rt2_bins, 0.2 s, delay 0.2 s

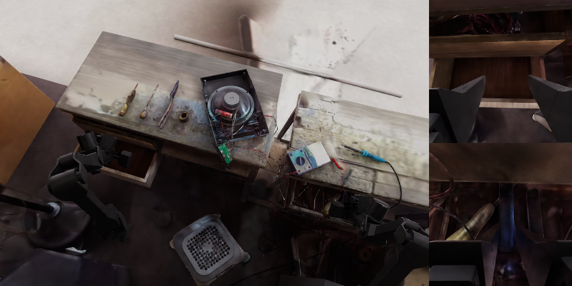R 391 -404 -118, 60 23 -76, 20 -97 -14, 17. L 291 575 -37, 56 7 -83, 4 -100 -6, 61. Camera -11 41 1062, 39 12 -91, 31 -95 0

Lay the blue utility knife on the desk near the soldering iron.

0 116 125 136 126 139 130 255 128 128 128 128 128 128 74
